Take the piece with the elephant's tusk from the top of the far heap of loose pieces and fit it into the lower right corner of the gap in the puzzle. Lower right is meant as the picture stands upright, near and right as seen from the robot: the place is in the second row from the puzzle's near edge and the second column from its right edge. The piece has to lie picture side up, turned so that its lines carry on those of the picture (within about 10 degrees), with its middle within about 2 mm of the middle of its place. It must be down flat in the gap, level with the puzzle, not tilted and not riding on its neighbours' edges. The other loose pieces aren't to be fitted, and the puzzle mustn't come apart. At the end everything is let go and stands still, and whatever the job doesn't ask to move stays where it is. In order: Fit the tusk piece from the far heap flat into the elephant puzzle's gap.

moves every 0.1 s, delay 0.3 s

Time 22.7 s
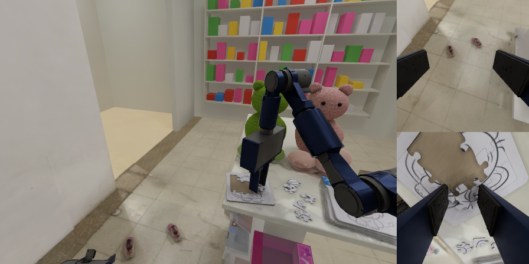C525 R544596364500600499573501568036e575560316 L406690371500566575600500500086e399640241 E500524

R496502499
R496501500
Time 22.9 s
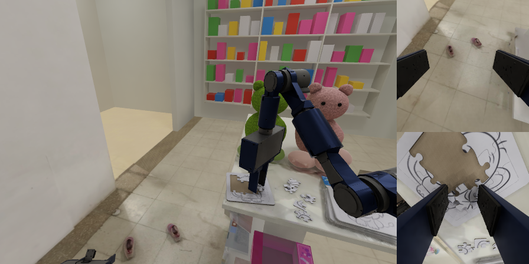C525 R544596364500600499573501568036e575560316 L406690371500566575600500500086e399640241 E500524

R497501500
R498502499
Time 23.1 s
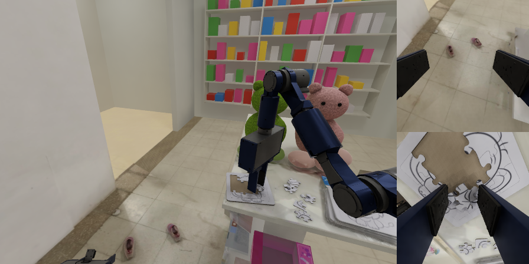C525 R543596364500600499573501568036e574560316 L406690371500566575600500500086e399640241 E500524

R498503499
R499502500
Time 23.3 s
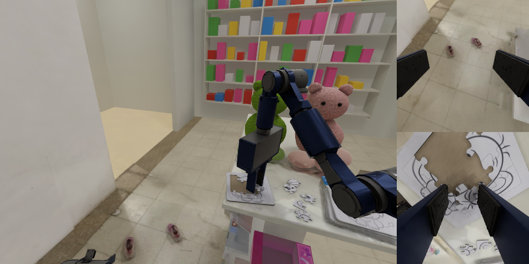C525 R542596364500600499573500568036e574560316 L406690371500566575600500500086e399640241 E500524

R500502500
R500503500
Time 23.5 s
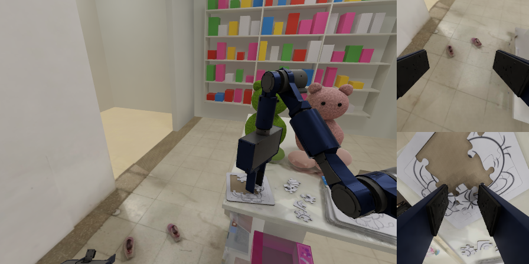C525 R542596364500600499573501568036e574560316 L406690371500566575600500500086e399640241 E500524

R500502500
hold
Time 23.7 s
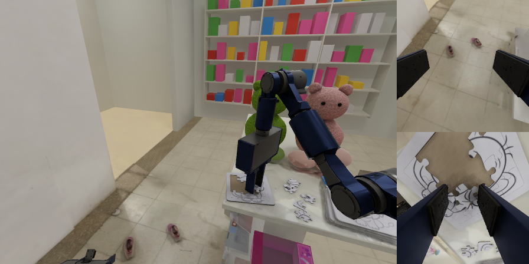C525 R542597364500600499573501568036e573561316 L406690371500566575600500500086e399640241 E500524

hold
hold
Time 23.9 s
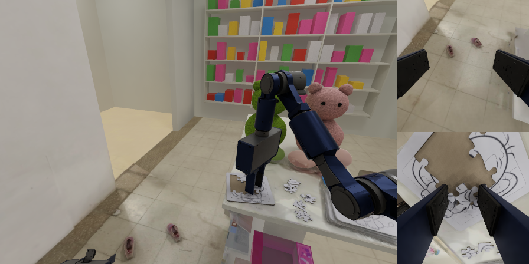C525 R542597364500600499573501568036e573561316 L406690371500566575600500500086e399640241 E500524

R500501501
R500502502
R500502502
R500502501
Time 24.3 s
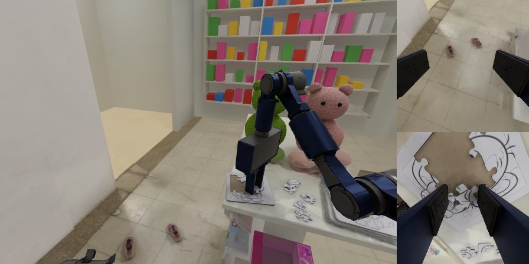C525 R542597364500600499573500568036e573561316 L406690371500566575600500500086e399640241 E500524

hold
hold
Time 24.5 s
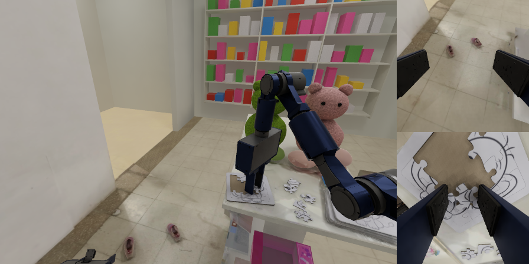C525 R542598365500600499573500568036e573561316 L406690371500566575600500500086e399640241 E500524

hold
hold
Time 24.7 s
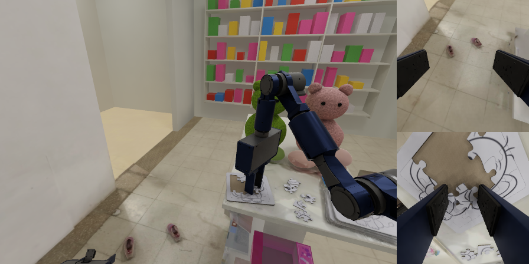C525 R542598365500600499573500568036e573561316 L406690371500566575600500500086e399640241 E500524

R500501500500500500514
R500501500500500500510
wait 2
